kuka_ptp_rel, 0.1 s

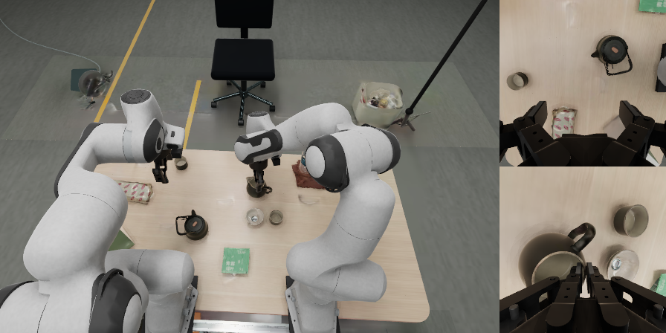R joints -16 21 37 -129 -7 124 65, 400 -66 82, -39 -3 -92, -91 -13 39, 5. L joints -1 -39 1 -152 1 113 45, 336 251 315, 0 0 -100, -100 0 0, 85. Camera -178 -17 1121, 55 -1 -84, 0 -100 1

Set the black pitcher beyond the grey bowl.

R: PTP_REL {A1 0.38, A2 0.08, A3 -0.31, A4 -0.04, A5 -0.06, A6 0.21, A7 0.06}
R: GRIP(0.2)
